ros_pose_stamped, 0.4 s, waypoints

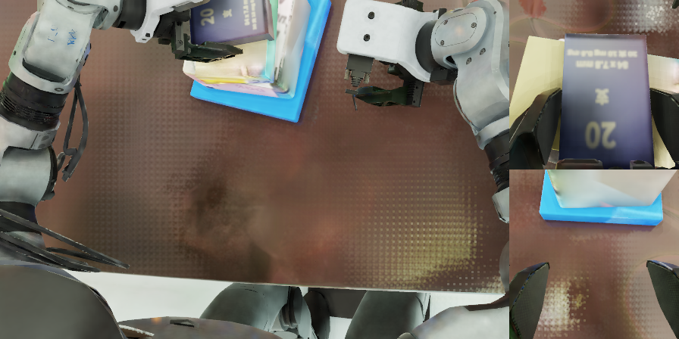R 329 -117 92, 12 68 -73, 99 -17 0, 70. L 362 29 135, 8 -65 -76, -99 -16 2, 65. Camera 149 -198 721, 8 30 -95, 7 -95 -30
right_pose: {position: {x: 0.3293, y: -0.1166, z: 0.0917}, orientation: {x: -0.709, y: -0.600, z: -0.284, w: 0.238}}
right_gripper: {position: 0.0702}
left_pose: {position: {x: 0.3616, y: 0.0289, z: 0.1350}, orientation: {x: 0.715, y: -0.605, z: 0.258, w: 0.236}}
left_gripper: {position: 0.0646}

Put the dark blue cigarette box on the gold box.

right_pose: {position: {x: 0.3295, y: -0.1170, z: 0.0911}, orientation: {x: -0.705, y: -0.606, z: -0.280, w: 0.239}}
right_gripper: {position: 0.0691}
left_pose: {position: {x: 0.3528, y: 0.0630, z: 0.1727}, orientation: {x: 0.712, y: -0.610, z: 0.259, w: 0.232}}
left_gripper: {position: 0.0818}
